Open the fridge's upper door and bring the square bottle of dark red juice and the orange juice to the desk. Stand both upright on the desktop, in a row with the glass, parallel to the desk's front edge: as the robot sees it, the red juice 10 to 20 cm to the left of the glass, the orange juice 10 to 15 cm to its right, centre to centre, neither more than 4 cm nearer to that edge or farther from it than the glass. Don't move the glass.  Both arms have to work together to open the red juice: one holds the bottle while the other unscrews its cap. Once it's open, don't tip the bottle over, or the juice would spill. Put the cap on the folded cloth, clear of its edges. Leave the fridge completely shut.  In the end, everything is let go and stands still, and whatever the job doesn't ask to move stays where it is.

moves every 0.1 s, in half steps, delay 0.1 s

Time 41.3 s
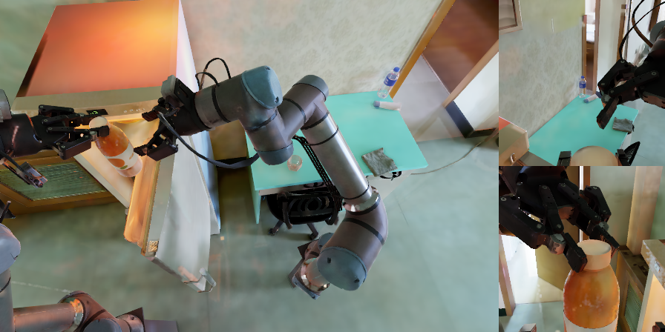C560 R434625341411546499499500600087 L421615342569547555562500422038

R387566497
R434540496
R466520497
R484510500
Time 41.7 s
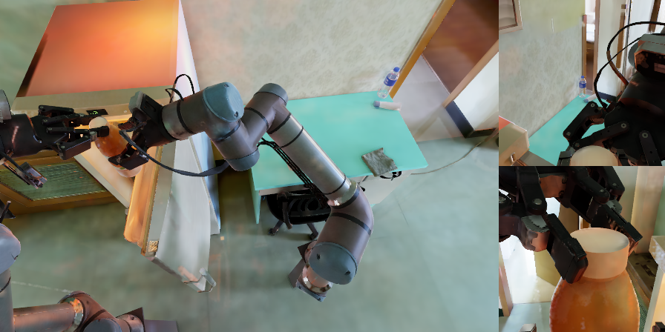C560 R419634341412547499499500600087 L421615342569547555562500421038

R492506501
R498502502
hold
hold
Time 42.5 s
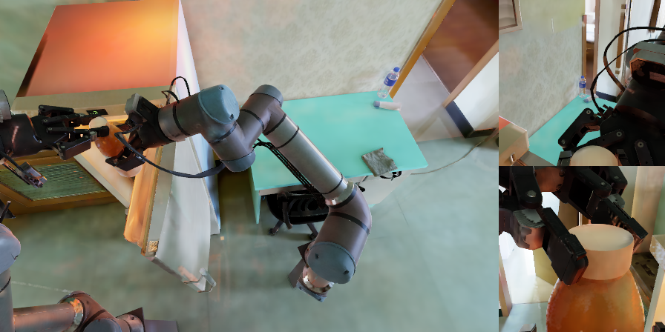C560 R417635342412547500499500600077 L421615342569547555562500421038

R502498498500500500460
R502498500500500500460
R502498500500500500460
R502498500500500500460
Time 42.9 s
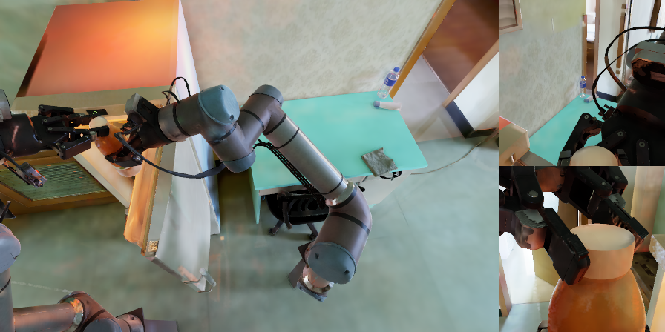C560 R417635341412547500500500600064 L421615342569547555562500422038

hold
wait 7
L500500500500500500540
L500500500500500500540
L500500500500500500540
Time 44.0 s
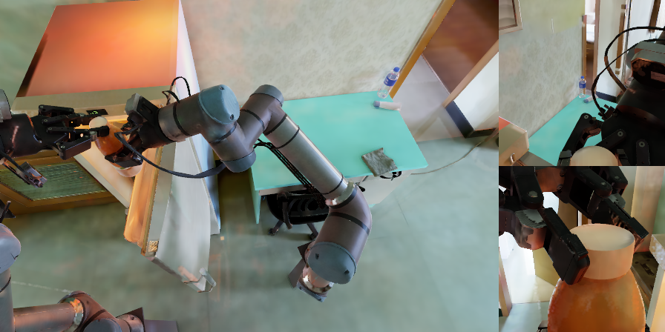C560 R417635341412547499500500600064 L421615342569547555562500421038

L500500500500500500540
L500500502500500500540
L500500502500500500527
L500500502500500500512
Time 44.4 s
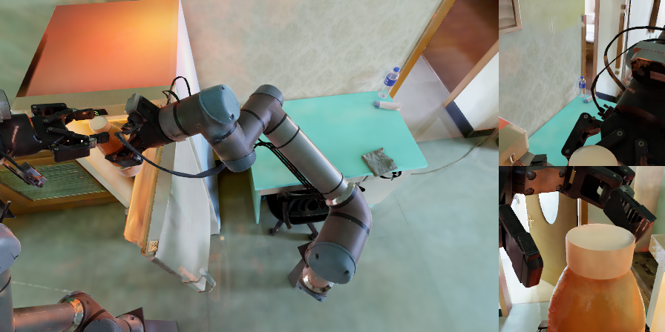C560 R417635341412547500500500600064 L422615342569547555562500421077

L500500502500498500510
hold
hold
hold
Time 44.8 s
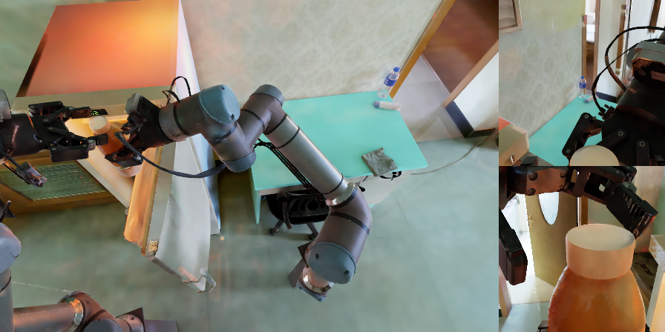C560 R417635341412547500500500600064 L422615343569547555562500422087

hold
hold
hold
hold
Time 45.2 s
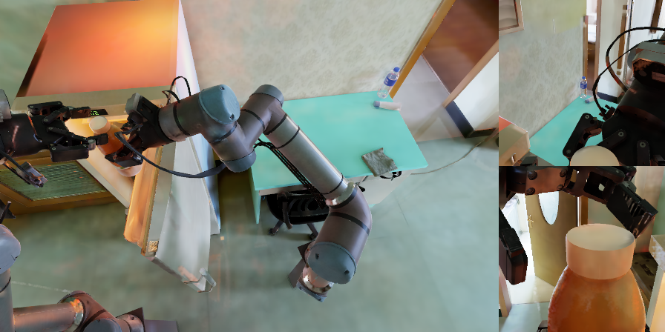C560 R417635342412547500500500600064 L422615342569547555562500422087

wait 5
R512500514500504500490
R551494550500514500490
R610490602500530500490
R681488651500550500490
R662490630500544500490
R712498646500558500490
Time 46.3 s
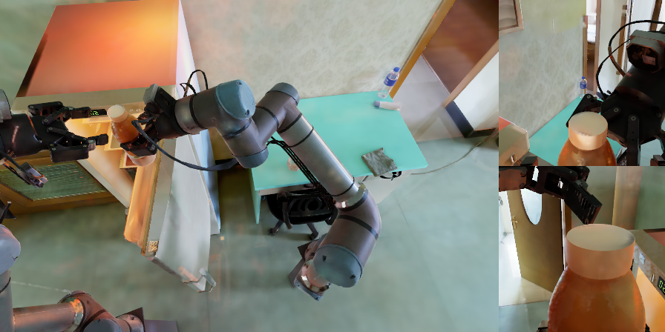C560 R428634352412547509510500599064 L422615342569547555562500422087

R753512646500568500490
R711514615500556500490
R747528608500568500490
R762546588500574500490
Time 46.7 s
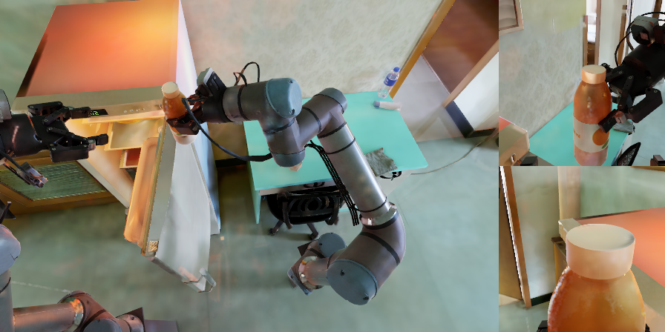C560 R455634369417547530534500594064 L422615342569547555562500422087

R711542564498560500490
R717556549498564500490
R703566533498562500490
R687570522500560500490
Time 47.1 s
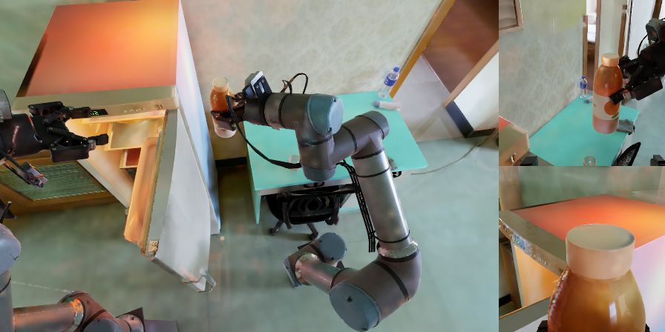C560 R486640378430547554561500579064 L422615342569547555562500422087

R650562513500548500490
R600544507500534500490
R558528503500520500490
R530514503500510500490
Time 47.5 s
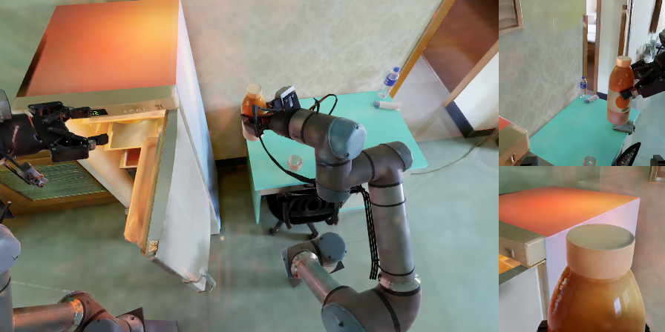C560 R503647380441547566575500567064 L422615342569547555562500422087

R514508502
R506504501
hold
hold
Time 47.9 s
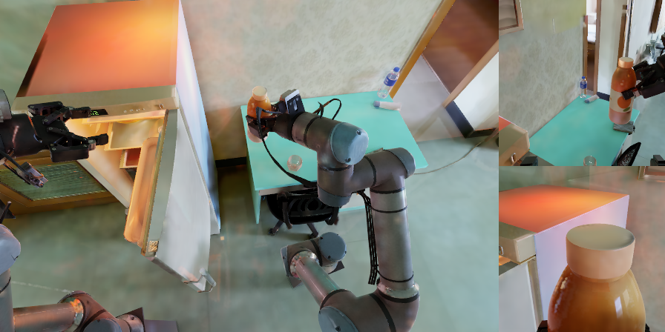C560 R504648380443547567576500565064 L422615342569547555562500422087

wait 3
R498506514
R497530548499500496490
R498566605495500491490
R505614669492498485490
R521668732489496480490
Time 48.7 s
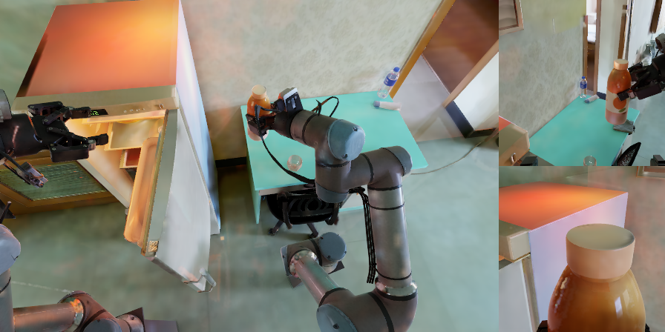C560 R504652387444549567576499565064 L422615342569547555562500422087

R523644696491496482490
R548688730489494482490
R543644668492496487490
R574694705490494486490
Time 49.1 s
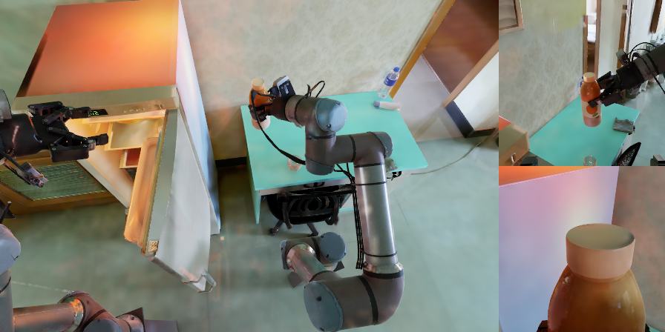C560 R507670411446555564575496566064 L422615342569547555562500422087

R561652655491496491490
R602714692489494490490
R583668644491496493490
R628732671491494495490
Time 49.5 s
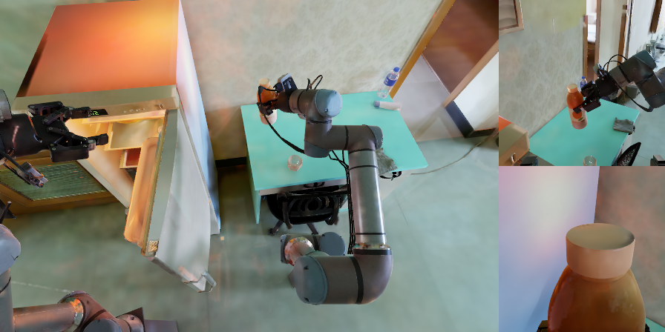C560 R516694435448561560573495568064 L422615342569547555562500422087

R604680625492496497490
R651742640492494499490
R620688601494496499490
R662744604493496503490
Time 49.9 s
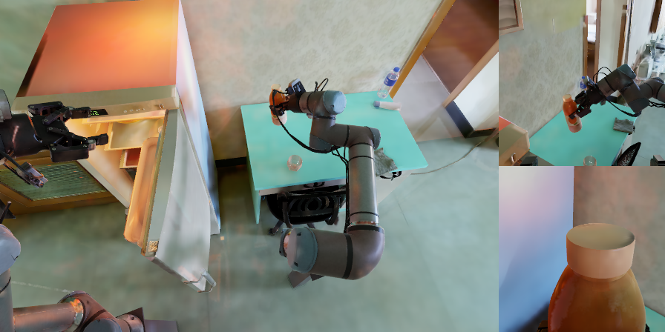C560 R529716450448564557571496570064 L422615342569547555562500422087

R627688572
R666738566497498506490
R627682544
R659726530501500508490
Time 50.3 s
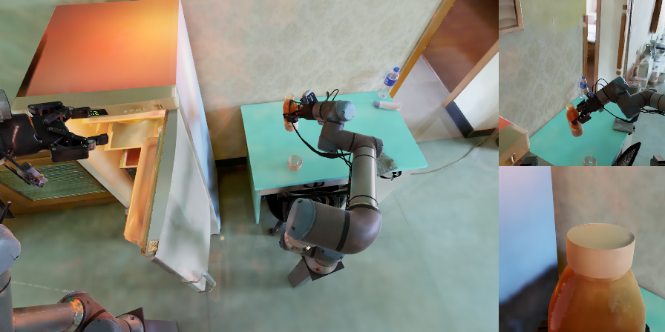C560 R549745462446564555570499571064 L422615342569547555562500422087

R621670516503500509490
R646706498504502511490
R656722475510504516490
R625680475508504513490
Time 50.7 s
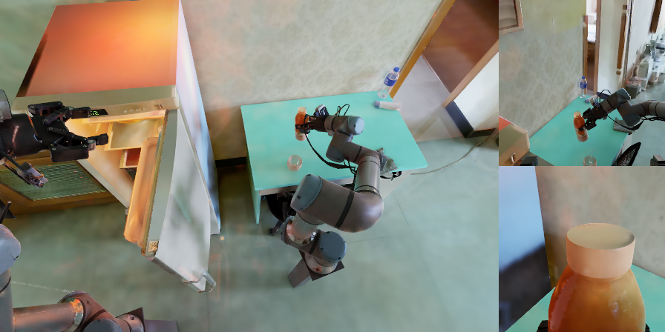C560 R566769464444562556571500571064 L422615342569547555562500422087

R626684456512506514490
R616672443514508514490
R610664432518512515490
R596644430518512515490
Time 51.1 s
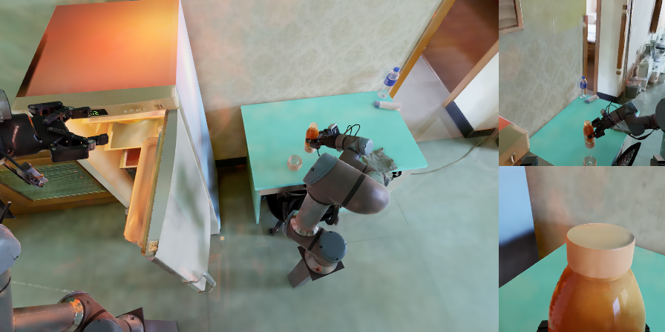C560 R580789459442556559572501569064 L422615342569547555562500422087

R575614434516512513490
R550580449513510510490
R529550466509506505490
R515528480506504503490
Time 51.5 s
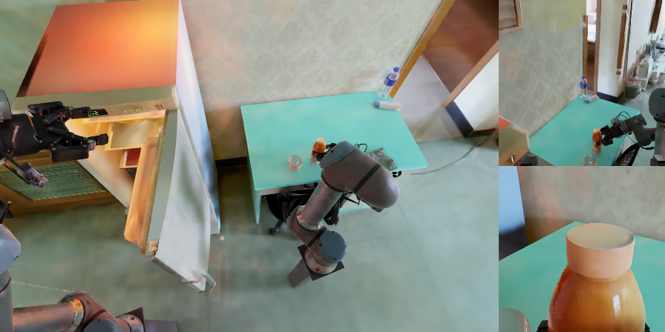C560 R590804451442548566576500566064 L422615342569547555562500422087

R507514491
R503506494
R502504498
hold
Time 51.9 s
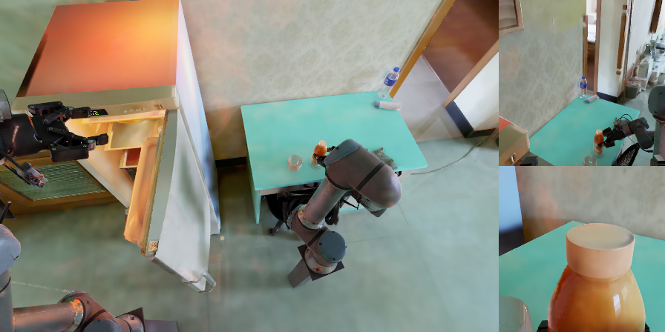C560 R591806450443547567576500565064 L422615342569547555562500422087

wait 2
R500502500
R500504500
R500504500
R500506500
R500506500
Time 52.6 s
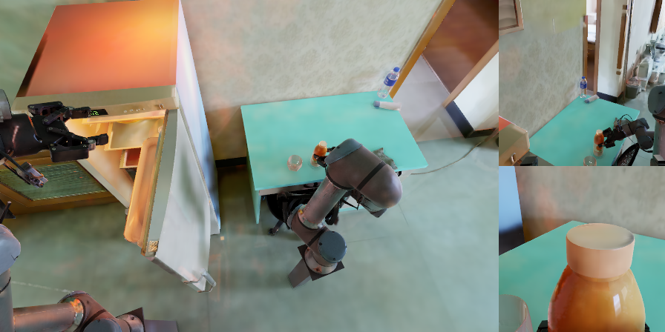C560 R591807450443547567576500565064 L422615342569547555562500422087

R500508500
R500508500
R500508500
R500506500
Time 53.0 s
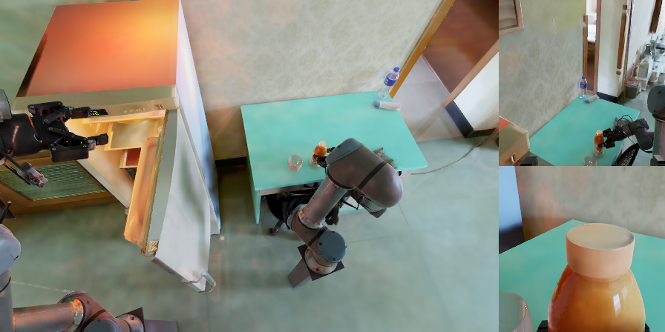C560 R591808450443547567576500565064 L422615342569547555562500422087

R500506500
R500506500
R500508500
R500508500
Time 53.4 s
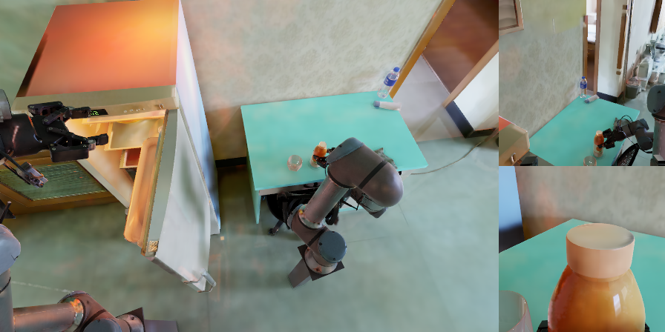C560 R591808450443547567576500565064 L422615342569547555562500422087

R500508500
R500508500
R500506500
R500506500
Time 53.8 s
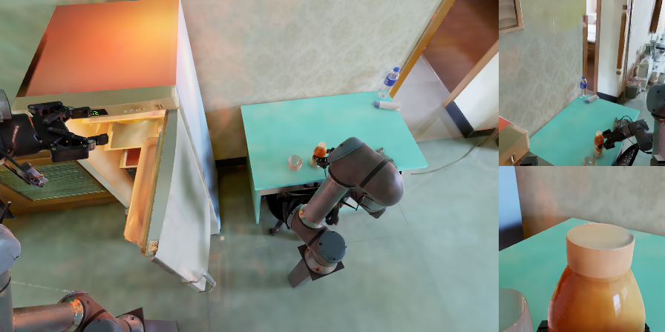C560 R591809450443547567576500565064 L422615342569547555562500422087

R498508500
R500500500
hold
R500498500
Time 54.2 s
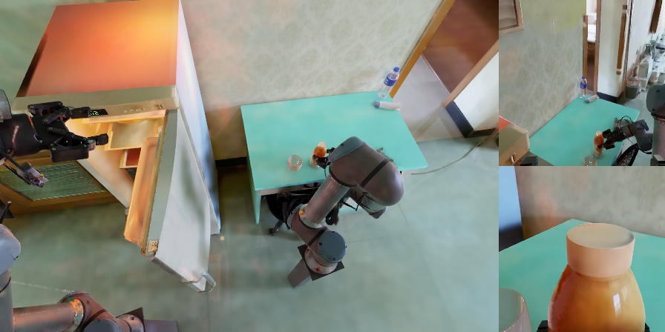C560 R591809450443546568576499565064 L422615342569547555562500422087

R500496500
hold
R500498500
R500500500
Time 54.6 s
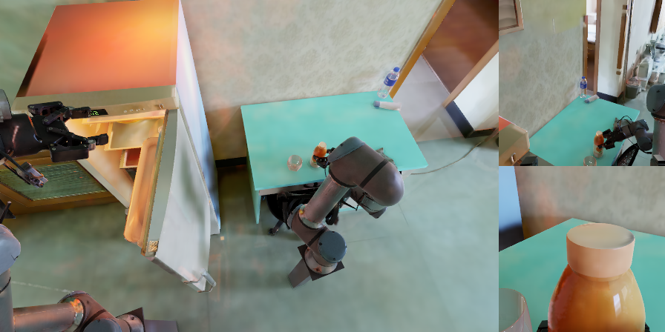C560 R591809450443547567576500565064 L422615342569547555562500422087

hold
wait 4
R500500500502500500524
R500500500502500500524
R500500500502500500524
